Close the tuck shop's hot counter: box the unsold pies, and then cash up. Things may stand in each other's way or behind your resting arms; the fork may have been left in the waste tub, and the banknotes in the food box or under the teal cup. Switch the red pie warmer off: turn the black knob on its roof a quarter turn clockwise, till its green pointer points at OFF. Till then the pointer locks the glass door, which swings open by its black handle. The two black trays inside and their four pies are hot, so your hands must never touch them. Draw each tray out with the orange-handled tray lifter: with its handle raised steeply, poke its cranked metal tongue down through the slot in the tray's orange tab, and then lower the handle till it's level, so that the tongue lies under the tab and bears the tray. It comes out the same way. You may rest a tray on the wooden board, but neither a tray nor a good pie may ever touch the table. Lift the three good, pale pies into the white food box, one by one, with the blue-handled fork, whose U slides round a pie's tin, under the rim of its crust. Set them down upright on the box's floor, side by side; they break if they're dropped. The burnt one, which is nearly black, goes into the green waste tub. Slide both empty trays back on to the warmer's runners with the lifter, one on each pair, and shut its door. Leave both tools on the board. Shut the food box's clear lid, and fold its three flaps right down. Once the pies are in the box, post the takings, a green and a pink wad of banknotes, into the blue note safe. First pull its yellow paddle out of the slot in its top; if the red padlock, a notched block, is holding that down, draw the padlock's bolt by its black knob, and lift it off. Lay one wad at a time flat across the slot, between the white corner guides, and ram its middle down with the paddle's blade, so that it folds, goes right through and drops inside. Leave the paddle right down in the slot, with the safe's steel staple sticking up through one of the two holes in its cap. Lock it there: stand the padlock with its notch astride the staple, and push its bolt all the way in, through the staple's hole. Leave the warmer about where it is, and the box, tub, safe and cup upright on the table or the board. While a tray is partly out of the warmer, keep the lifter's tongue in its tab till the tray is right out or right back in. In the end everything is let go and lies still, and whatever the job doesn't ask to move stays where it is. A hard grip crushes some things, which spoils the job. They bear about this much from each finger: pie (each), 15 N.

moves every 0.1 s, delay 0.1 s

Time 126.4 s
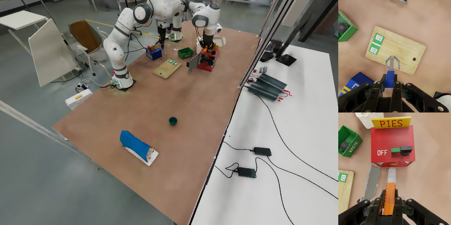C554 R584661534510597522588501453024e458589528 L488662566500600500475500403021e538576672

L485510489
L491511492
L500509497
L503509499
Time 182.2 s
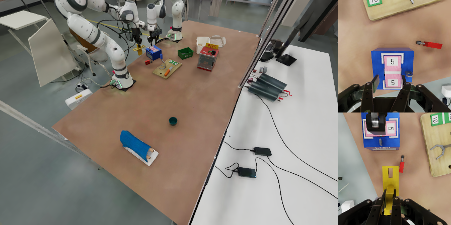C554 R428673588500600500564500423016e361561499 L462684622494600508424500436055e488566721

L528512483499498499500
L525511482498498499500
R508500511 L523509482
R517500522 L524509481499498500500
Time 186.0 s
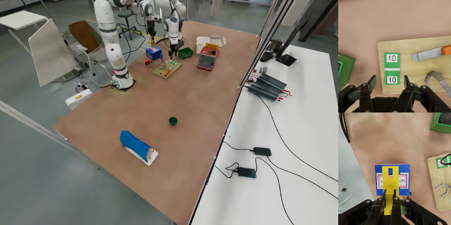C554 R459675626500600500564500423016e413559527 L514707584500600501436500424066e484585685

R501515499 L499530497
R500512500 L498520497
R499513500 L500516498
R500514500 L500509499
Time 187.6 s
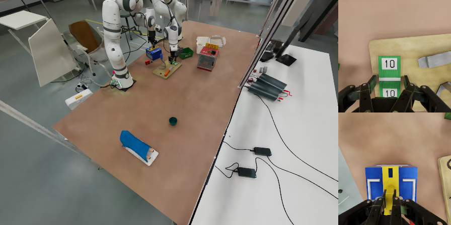C554 R459696626499600500564500424016e424564533 L514719584500600500435500424066e482591680

R500505499
R500502500
hold
hold
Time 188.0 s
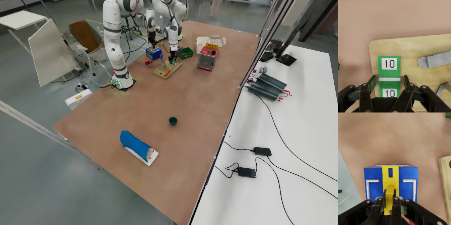C554 R459697626499600500564500423016e424564532 L514719583500600500435500424066e482591680

hold
R500485500 L500499500
R500470500 L500498500
R499471499
R499472499 L501499500500500500474
R498474499 L501499501500500500474
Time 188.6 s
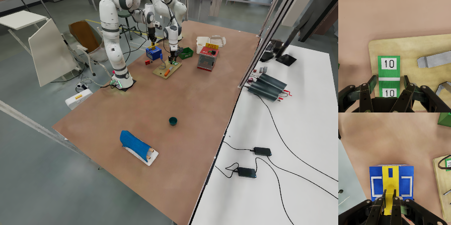C554 R459687626500600500564500423016e418561530 L514718583500600500436500424062e482591681

R500476499 L501500501500500500478
R497472498 L500500501500500500487
R498473499 L500501501500500500491
R501476499 L499500500500500500491
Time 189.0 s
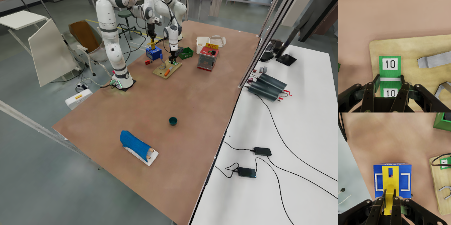C554 R460678626500600500564500423016e414559528 L514718583500600500436500424049e482591681

R498488499 L499500500500500500491
R497503500
R500503500 L500488500
L501478500
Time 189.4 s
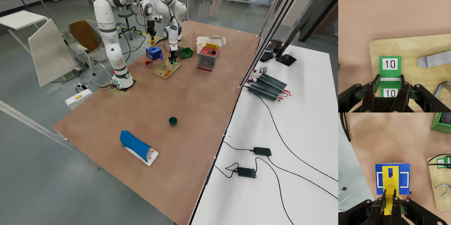C554 R459673626499600500564500423016e412558527 L514718583500600500435500424049e482590681

L501472501
L501483502
L501490502
L501490501
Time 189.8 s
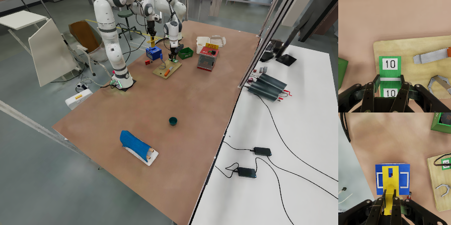C554 R460673626499600500564500423016e412558527 L514710583499600500435500424049e483586684

L501486500
L501487501
L501490501
L500491501
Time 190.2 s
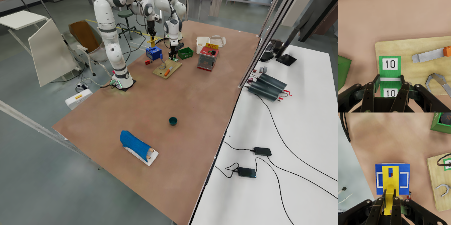C554 R460673626499600500564500423016e412558527 L514706583500600500435500424049e484585685

L500491501
L501491501
L502493501
L501496501
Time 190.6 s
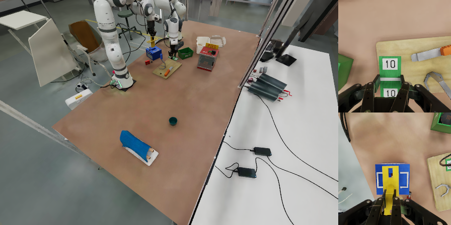C554 R459673626499600500564500423016e412558527 L514703583500600500435500424049e484584686

L501498501
hold
hold
hold
hold
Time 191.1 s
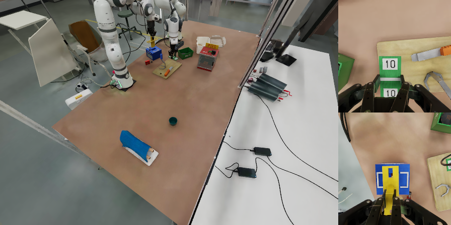C554 R459673626499600500564500423016e410558526 L514703583500600500436500424049e484583687

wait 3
R491500489 L492489506
R482500478 L484478512500501500490
R485500481 L486481511
R486500483 L485492513500502499490
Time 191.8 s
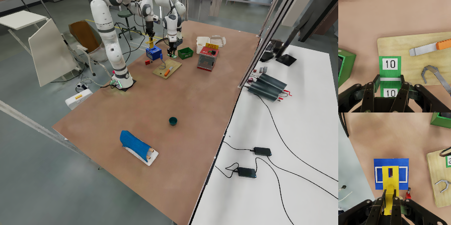C554 R454672620500600499564500424016e403556524 L509696587499600500435500424049e484580692

R485502481 L482501516
R480501471 L470497520500503500490
R477498472 L471494522499503500490
R477500473 L476495520
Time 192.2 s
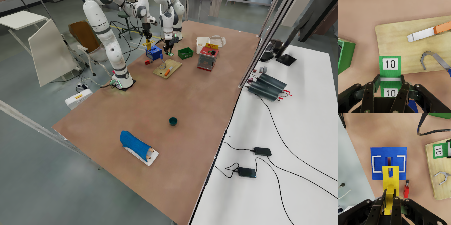C554 R446673611499600499564500424016e390555519 L499695594500600501432500427049e482576700

R480501473 L475496520500502500490
R480500473 L472496520500503500490
R478499473 L474495519499503500490
R477500473 L474495520
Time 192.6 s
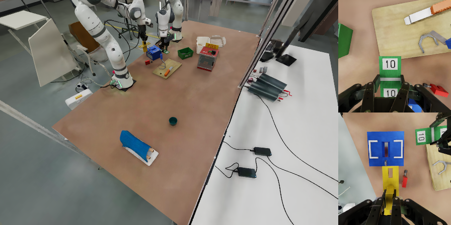C554 R438673600499600499564500423016e375556511 L488693603500600500429500430049e482573709

R478500473 L474496521500502499490
R479500473 L473495520500503499490
R479499472 L473495520
R487499484 L474495521500502500490
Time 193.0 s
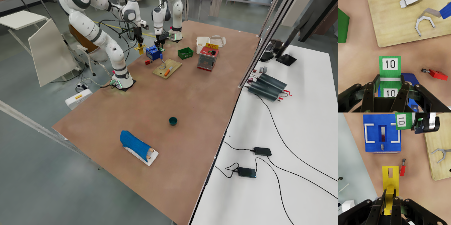C554 R429673589499600499564500423016e364560502 L477691612500600501427501432049e482571717

R495499495 L475495520499503500490
R501500503 L485497511
R502501502 L487497510
L487498510500501500490
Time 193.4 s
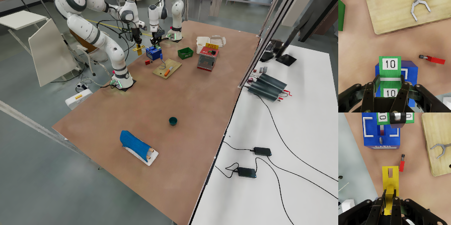C554 R427673588499600500564500423016e360561499 L469690618500600500425500434050e483569724

L481496512
L490498507
L496499504500501500490
L495499504
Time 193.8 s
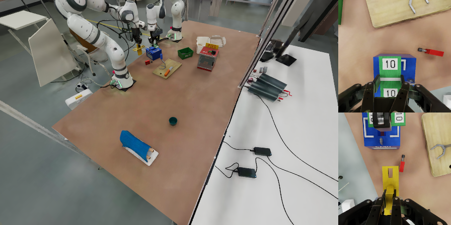C554 R427673588499600500564500424016e361561499 L464689622500600500424500435050e483569727

L490499507
L492498505
L495499504500501500490
L495499503
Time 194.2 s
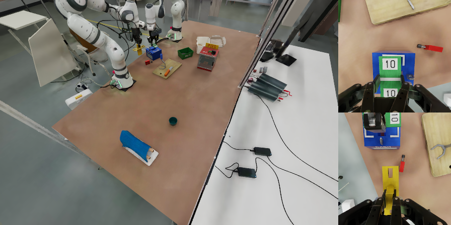C554 R427673588499600500564500424016e361561499 L461689624500600500423500436050e484568728

L494499504e497502505
L494498503
L496499502
hold
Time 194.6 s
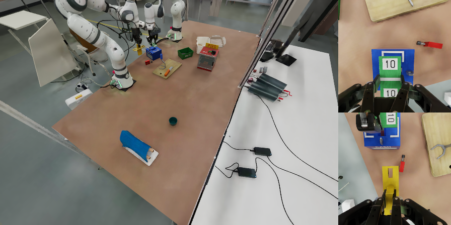C554 R427673588499600500564500424016e361561499 L459688626500600500423501436050e483569729

hold
hold
L499510498
L499518498
L499521497
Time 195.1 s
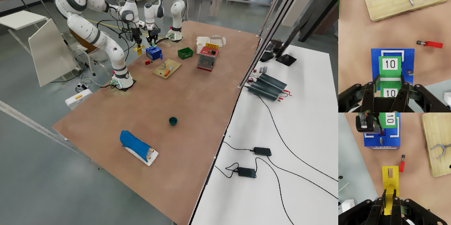C554 R427673588499600500564500424016e361561499 L459690626500600501423501436050e483569729

L498513498499501500490
L498508498
L499509499
L500510499
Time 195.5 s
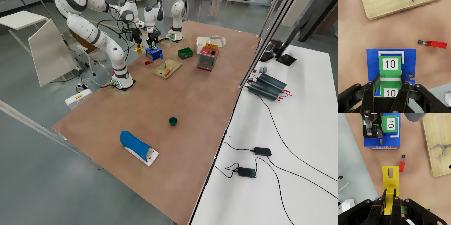C554 R427673588499600500564500424016e361561499 L459696625501600500423501437050e480571727

L499509499
L499507498
L499507498
L499508498
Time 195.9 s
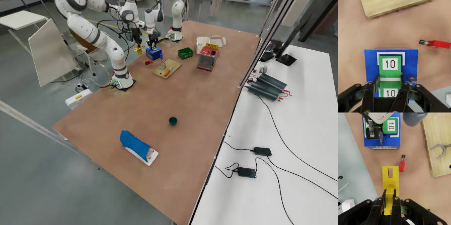C554 R427673588499600500564500424016e361561499 L459699625501600500423501436050e478573726

L498506499
L499503499
hold
hold
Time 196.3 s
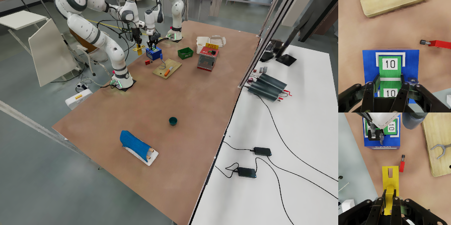C554 R427673588499600500564500424016e361561499 L459700625501600500423501437050e478573726

hold
L500500499500500500514
L500500499500500500505
L500500500500500500505
hold
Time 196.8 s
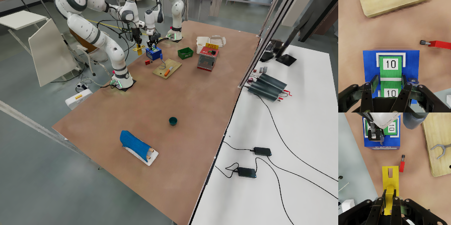C554 R427673588499600500564500424016e361561499 L459700625501600500423500437054e478573726

hold
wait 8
L500485500
L500470500
L500470501
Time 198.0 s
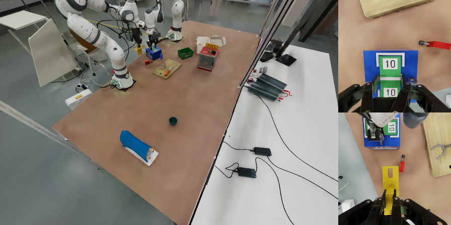C554 R427673588499600500564500424016e361561499 L458695625500600499423500437054e479572727

L508473502501501500500
L516474503501502500500
L513475504
R506500507 L521487505502503501500
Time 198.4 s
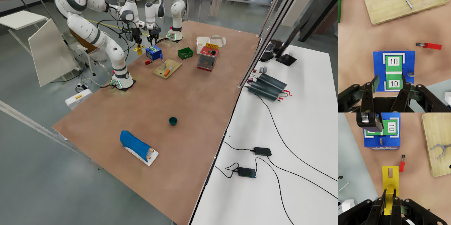C554 R427673588499600500564500424016e362560500 L462684625499600500422499438054e485567730

R512500515 L532499505502504500500
R516500520 L536500506502504500500
R516501519 L535497505502504501500
R515500518 L534496505502504501500
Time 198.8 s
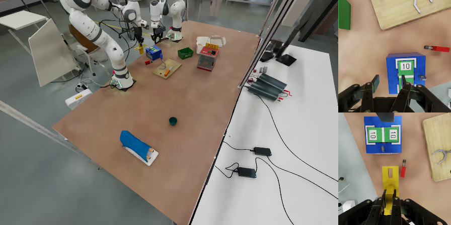C554 R433673594499600500564501423016e368558505 L475684627499600503419501442054e491564731

R514500518 L534498506502504501500
R514500518 L534498506502504501500
R515500519 L534498506502505501500
R514500518 L534497506502504501500
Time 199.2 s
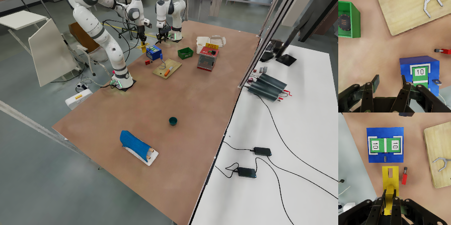C554 R439673602499600500564501424016e377556512 L489683628498600506415501447054e495561731

R515500518 L534497506502504501500
R515500518 L534497506502505501500
R514500518 L533498506502504501500
R514500519 L534498505502504501500
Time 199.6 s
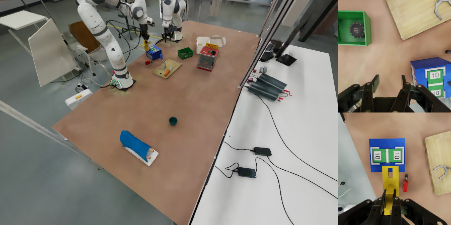C554 R445673609499600500564501423016e387555517 L503683630496600508413501451054e498560731

R514500519 L535498505502504500500
R514500519 L535497505502504501500
R514500518 L534497505502504501500
R515499518 L535498505502505501500
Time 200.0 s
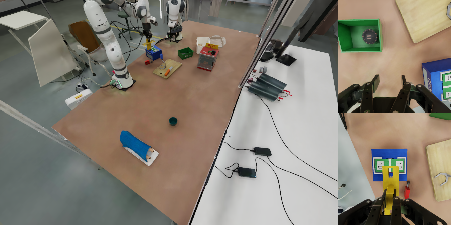C554 R451673616499600500564501423016e397555522 L517682632496599510410501456054e500559729

R514499518 L534498505503504501500
R514499518 L534498506503504501500
R514499518 L535497505502504501500
R513499518 L534497505502504501500
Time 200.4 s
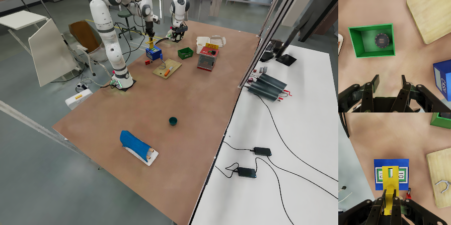C554 R458673624499600500564501423016e407557525 L531681633496599514408501461054e504558726

R507499510 L534498505502504501500
R501499503 L535498505502505501500
R498498498 L535497504502504501500e520495491
R499498498 L535498505503504501500e522495491
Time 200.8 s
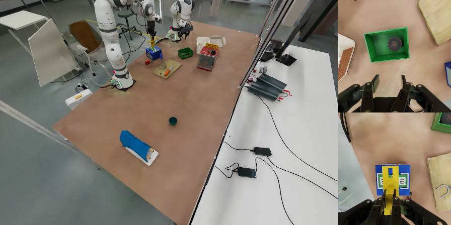C554 R460673626499600500564500423016e412558527 L545681635495599516406501467054e509556722

R499499498 L535498504503504501500
L535497505502504501500
L534497505502504501500
L535497506502504501500
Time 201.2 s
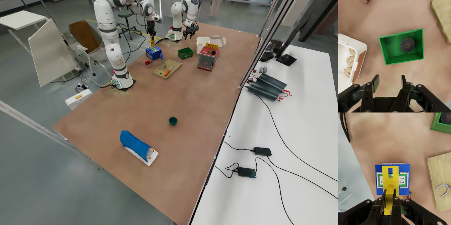C554 R459673626499600500564500423016e412558527 L559680637495598519404501472054e517555718

L535498505502504501500
L536497505502504501500
L535498505503505500500
L534497505503504501500
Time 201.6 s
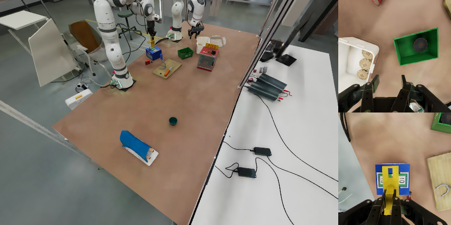C554 R459673626499600500564500423016e412558527 L573680639495597522402500478054e525554716

L535498505502504501500
L536497505502504501500
L535497505502504501500
L535497505503504501500
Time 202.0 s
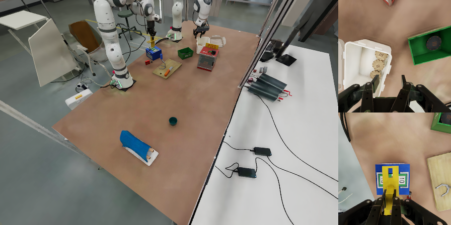C554 R459673626499600500564500423016e412558527 L587679640495597524401499483054e536555714

L537498506503504501500
L535498505502504501500
L535497505502504501500
L536497506503504500500
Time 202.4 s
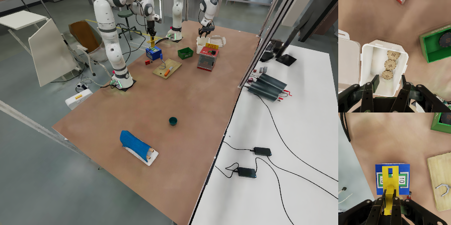C554 R459673626499600500564500423016e412558527 L601679642495596527401498489054e547556712

L535497506503504501500
L536498505502504501500
L538497506502504501500
L536497506502504501500
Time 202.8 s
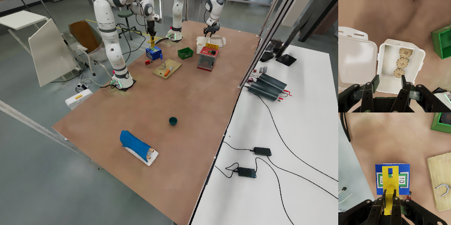C554 R459673626499600500564500423016e412558527 L616678643496595530400498494054e557559712

L535498506503504501500
L537498506503504501500
L535497505502504501500
L536497505502503501500
